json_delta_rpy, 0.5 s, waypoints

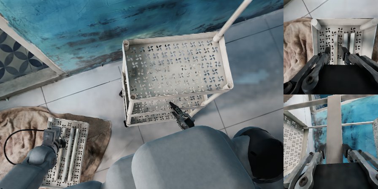R 206 -108 314, 93 34 -17, 19 -5 98, 45. L 256 394 71, 29 -6 -96, -44 -89 -8, 26. Camera 110 46 1458, 15 -5 -99, -32 -95 0

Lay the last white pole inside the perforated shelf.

{"right": {"grip": 0.00}, "left": {"position": {"x": 35.0, "y": -73.7, "z": 120.2}, "rotation": {"roll": -9.2, "pitch": -10.2, "yaw": -11.0}, "grip": 0.27}}
